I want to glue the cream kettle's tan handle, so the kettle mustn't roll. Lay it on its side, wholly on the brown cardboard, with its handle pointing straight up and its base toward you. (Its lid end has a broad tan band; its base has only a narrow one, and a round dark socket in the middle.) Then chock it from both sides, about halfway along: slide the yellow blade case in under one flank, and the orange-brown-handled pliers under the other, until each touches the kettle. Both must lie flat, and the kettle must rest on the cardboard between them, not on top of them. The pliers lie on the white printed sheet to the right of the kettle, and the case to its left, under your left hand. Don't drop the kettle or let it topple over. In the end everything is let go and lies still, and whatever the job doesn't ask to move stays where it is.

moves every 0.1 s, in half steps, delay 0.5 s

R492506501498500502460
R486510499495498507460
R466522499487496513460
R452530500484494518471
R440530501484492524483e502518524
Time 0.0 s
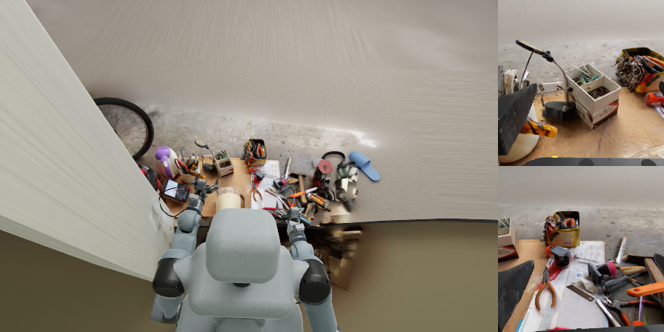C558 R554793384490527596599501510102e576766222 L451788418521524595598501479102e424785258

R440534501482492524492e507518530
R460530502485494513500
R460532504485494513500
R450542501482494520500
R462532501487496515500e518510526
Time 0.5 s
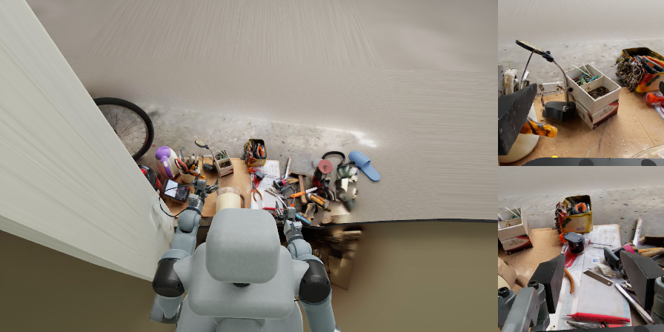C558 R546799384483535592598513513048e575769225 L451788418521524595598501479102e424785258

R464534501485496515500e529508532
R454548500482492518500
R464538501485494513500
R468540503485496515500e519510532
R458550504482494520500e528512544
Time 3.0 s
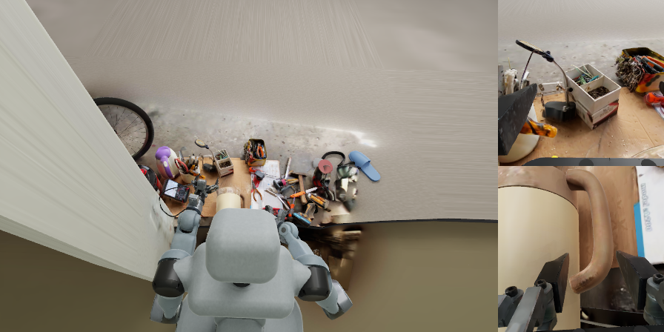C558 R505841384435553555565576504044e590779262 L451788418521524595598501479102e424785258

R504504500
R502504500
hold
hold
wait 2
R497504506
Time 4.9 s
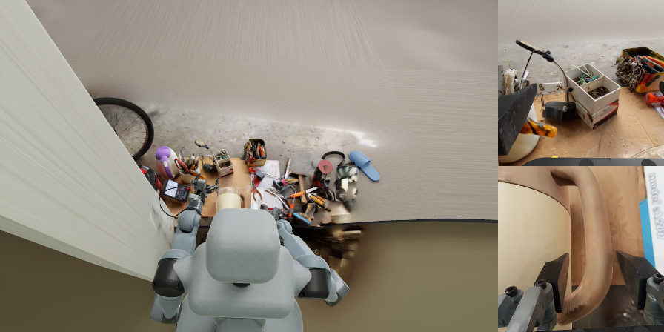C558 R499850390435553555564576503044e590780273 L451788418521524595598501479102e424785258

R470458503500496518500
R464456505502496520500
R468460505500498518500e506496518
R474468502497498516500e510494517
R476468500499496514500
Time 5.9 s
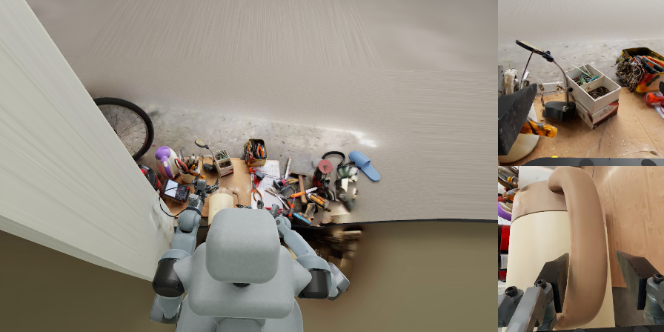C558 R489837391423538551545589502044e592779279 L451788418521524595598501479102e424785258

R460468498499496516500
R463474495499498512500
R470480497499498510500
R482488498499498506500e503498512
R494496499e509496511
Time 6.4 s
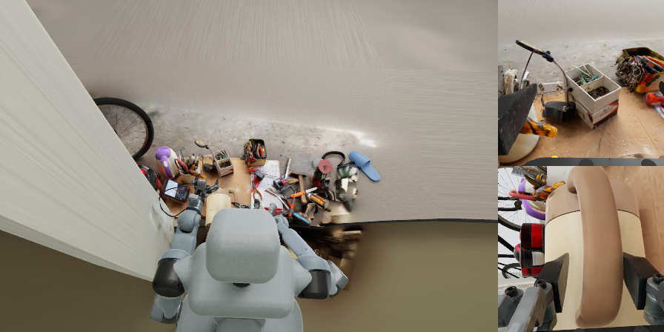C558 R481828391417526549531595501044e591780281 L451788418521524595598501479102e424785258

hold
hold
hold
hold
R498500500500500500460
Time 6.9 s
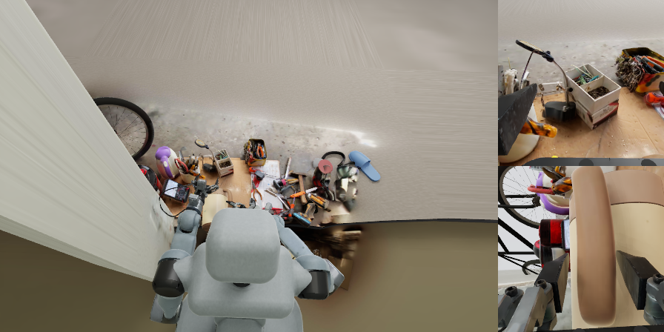C558 R475823390414519547522597501044e588781283 L451788418521524595598501479102e424785258

R498500500502500500460
R500498500502500500469
R500500500500500502472
R500500500500500502472
R500498500500500500472
R498496500500500496490
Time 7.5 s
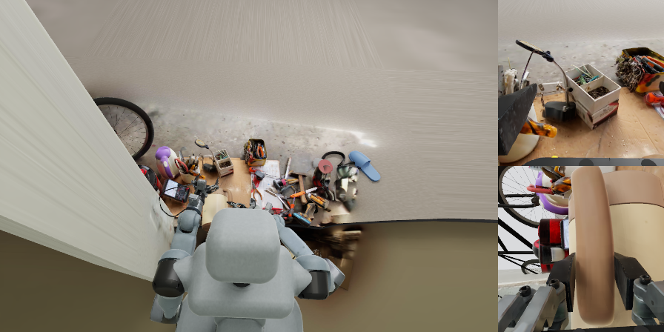C558 R475824390414520547523597501030e589780284 L451788418521524595598501479102e424785258

R498492500501500490490
R500486498502500482490
R506480499502500474490
R506474501503500470490e527484514
R507470505505500469490e524484522
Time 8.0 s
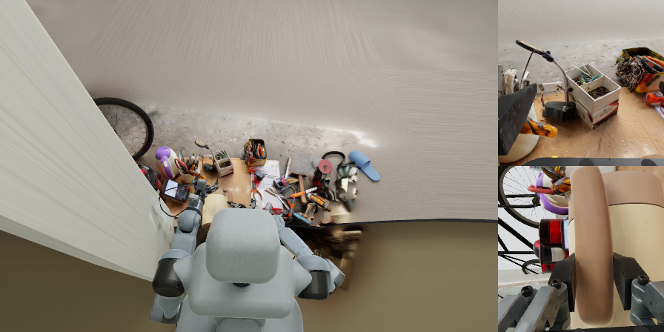C558 R475824390414520547523597501029e589780284 L451788418521524595598501479102e424785258

R504470504505500469490
R502470504505500469490
R500472504505500469490
R500472504505500469490
R500474504503498470490
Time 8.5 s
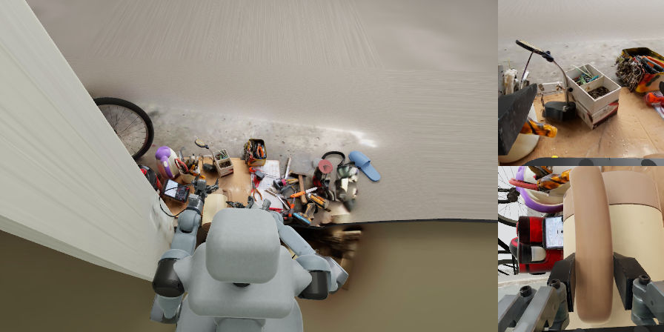C558 R475821389420537547543590501031e592779285 L451788418521524595598501479102e424785258

R499474506503498470490
R499472508505500471490
R499472508505500471490e483492558
R497472514505498471490e478488568
R496470522505498471490
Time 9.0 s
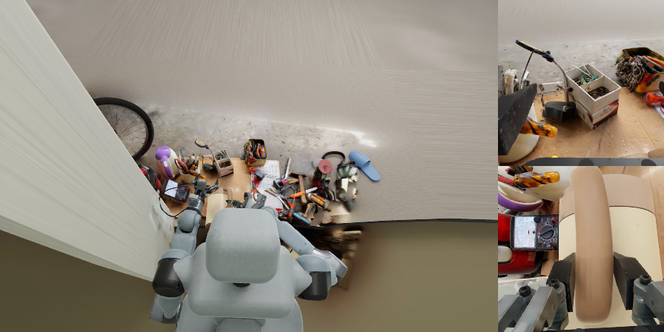C558 R476818390435558548567574502031e592778292 L451788418521524595598501479102e424785258

R497470536503500472490
R497470551503502472490
R500476568504502480490e473466585
R497480577505500490490e491456581
R507486574505500491490
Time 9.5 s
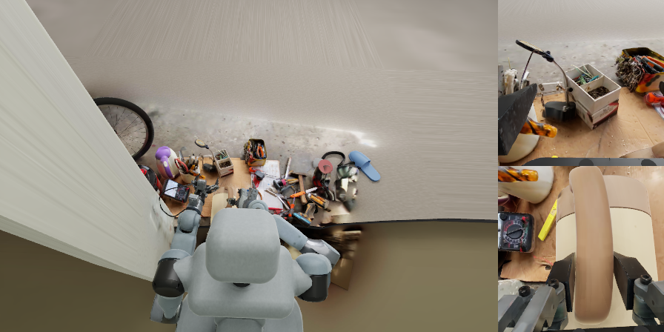C558 R478815391454575548586551503032e586776305 L451788418521524595598501479102e424785258

R504488562
R497490551e504466542
R500488544e510462541
R506488542
R503490534
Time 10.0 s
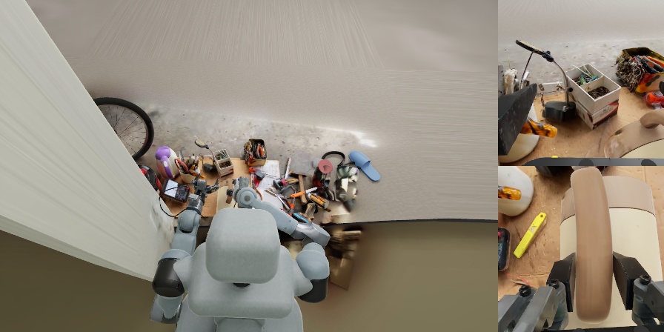C558 R479813404470582549595533503031e578771322 L451788418521524595598501479102e424785258

R496490526
R496488522e506474526
R498488522e509470529
R504490526
R502490526
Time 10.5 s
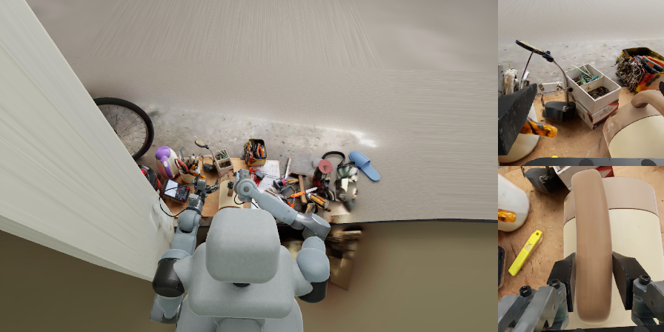C558 R480813414471582549595531503031e578765330 L451788418521524595598501479102e424785258

R500490520
R499490514e501484514
R499490508e503486512
R499490508
R499490508
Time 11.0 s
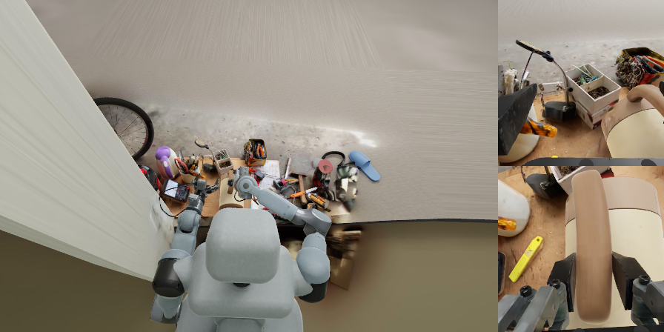C558 R480813417471582549595532503030e579761334 L451788418521524595598501479102e424785258

R499490508
R499490508
R499492506
R498494504
R500496502
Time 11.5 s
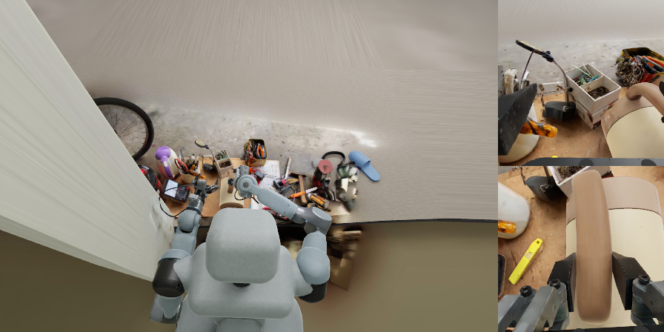C558 R480813418471582549595532503030e579759336 L451788418521524595598501479102e424785258

hold
hold
hold
hold
hold
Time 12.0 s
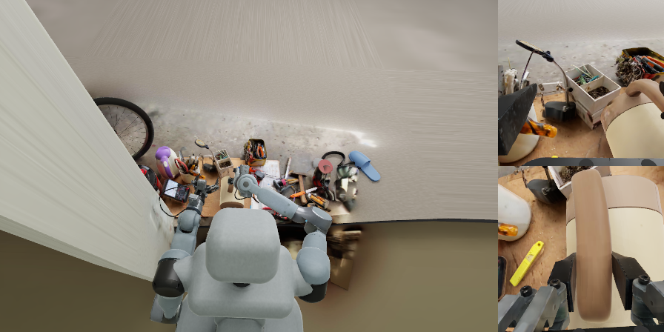C558 R480812419471581550595532503030e579759336 L451788418521524595598501479102e425785258

R498500500500500496490 L500500500492490461460
L500500500483480421460
R498504498497500494490 L494500501479474403460e604512501
R500508498495500490490e492482521 L488496503479472397472e571506504
R500508500497500490490e492478523 L490500503477472400484
R502506502499500492490 L494500503477472400493
R504506500497500494490 L496500502479474399500e490500501
R504506500 L496500500477474400500e484500499
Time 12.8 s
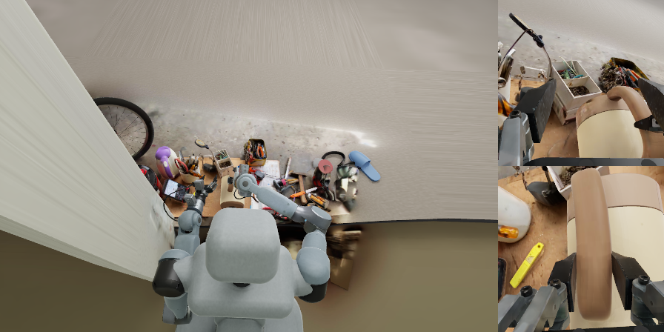C558 R480811420472582550595531503030e579758337 L453789417522524595591461489066e436786257

R504504500500500496526e501482514 L500506498477476406500
R502504500500500496526e503480516 L504500500480478409500
R504506500500500496522 L498500500489486449500e490500499
R505514491498500498507 L494498501499496490500e484500499
R505514493
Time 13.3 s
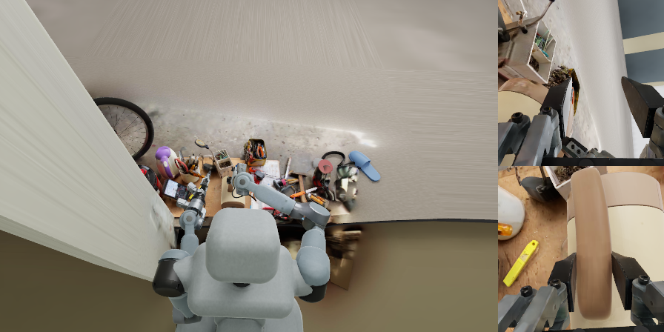C558 R480812420476584548596527502030e577755340 L452788418520523595516403520045e445787258

R504508496
hold
hold
hold
hold
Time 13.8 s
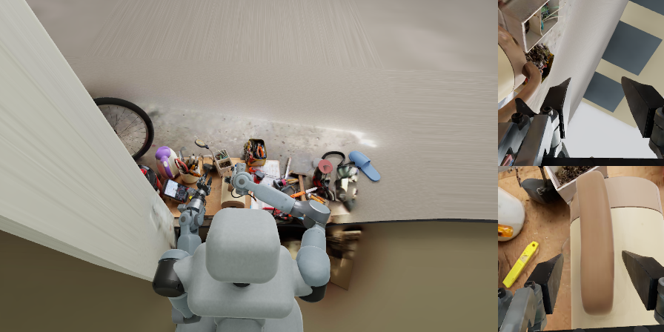C558 R480811420476584549597526503054e577753342 L452788418520524595465411529045e444787257

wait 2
R502490496
R505480490
R510452475504498498500
R513430465506496497500
R530446477510492497490
R554470493514488495490e565472484
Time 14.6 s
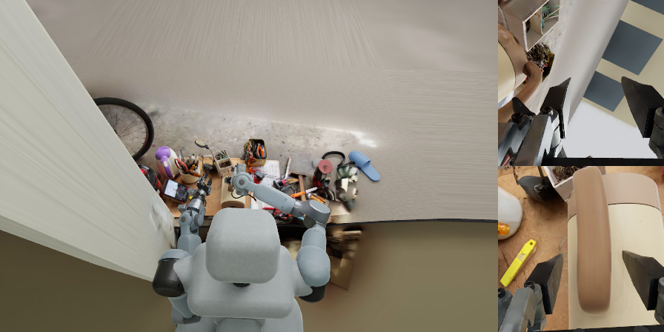C558 R480812420477584548597525502054e578753342 L453788418520524595465411529045e444787257

R554488495509490493493e559472485
R545504504509492493500
R545518512512490495500
R555532513509490493500
R553536511509492493500
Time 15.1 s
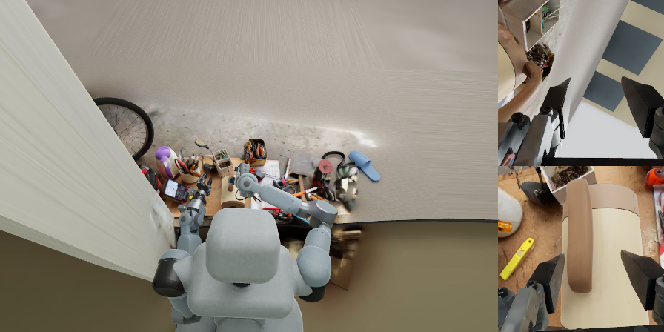C558 R488803415479583552597522505050e585750340 L453788418520524595465411529045e444787257

R549538514509492493500
R551542511507492493500
R549552514507492493500
R543562514507494493500e519494486
R541566510505496493500e513498489
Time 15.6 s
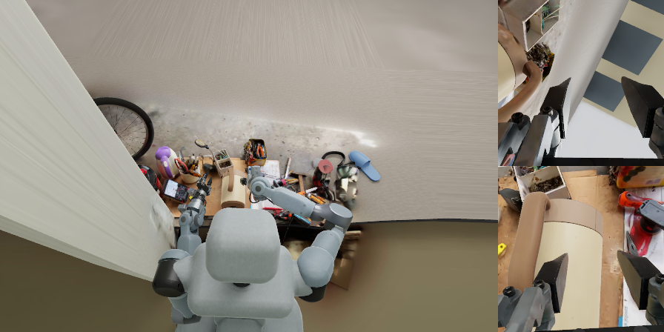C558 R503806420479579558598515515046e598746335 L453788418520524595465411529045e444787257

R531566511505494491494
R523570510505496493494
R516572503506496495500
R508548497
R504540498500498498500
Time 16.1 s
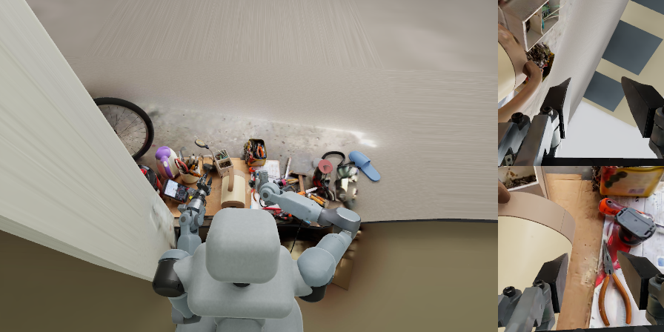C558 R514817424479574564597508523046e605745329 L453788418520524595465411529045e444787257

R496534504502498498500
R500540500502498496500
R500534498e489520491
R500526498e493518491
R498520498500500500500
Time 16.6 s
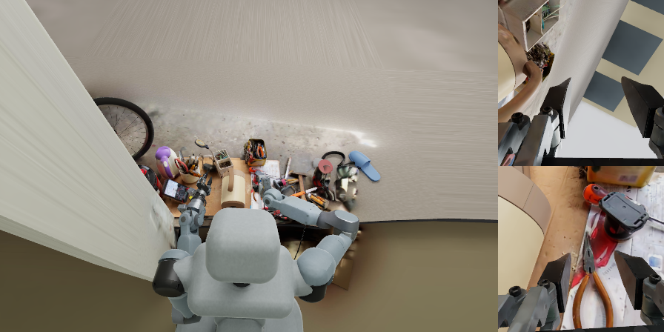C558 R519831427480572567596503526040e604747328 L453788418520524595465411529045e444787257

R496512500
R496512498
R498516498500498500500
R498518498
R498518498502498498500
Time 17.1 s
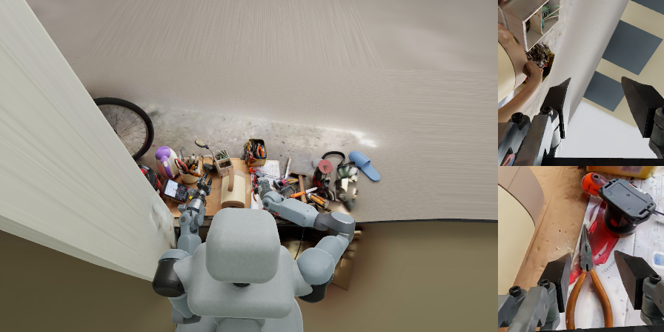C558 R519838428480571568596501527040e602750327 L453788418520524595465411529045e444787257

R496510496
R495508494
R496504496
R496502496
R496502496
